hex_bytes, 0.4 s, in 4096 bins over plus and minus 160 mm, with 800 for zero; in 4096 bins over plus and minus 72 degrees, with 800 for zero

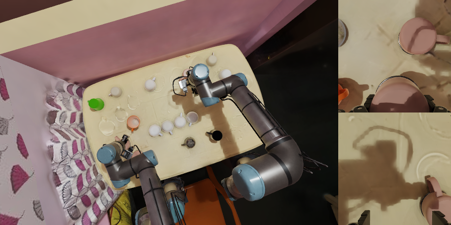R 145 1074 219, 0 100 1, -33 -1 95, 88. L -259 1064 -139, 0 100 0, -49 0 -87, 69. Camera 1162, 1 100 5, 100 -1 0

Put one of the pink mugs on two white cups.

7A9A1A7EE7FB7FF894002B7B3C17D18017FE7858CA
